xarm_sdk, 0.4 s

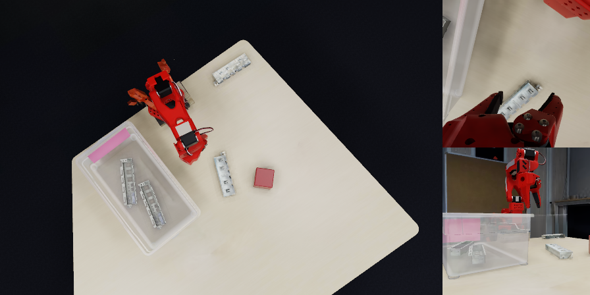R 154 -10 137, 5 0 -100, -41 91 -2, 51. Camera 378 -87 1436, -15 10 -98, 56 83 0
arm.set_servo_cartesian([154.1, -10.2, 136.8, -178.8, 2.3, -155.5])
arm.set_gripper_position(389)

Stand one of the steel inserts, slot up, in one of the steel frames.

arm.set_servo_cartesian([152.4, 36.3, 135.0, -179.1, 2.2, -145.3])
arm.set_gripper_position(396)
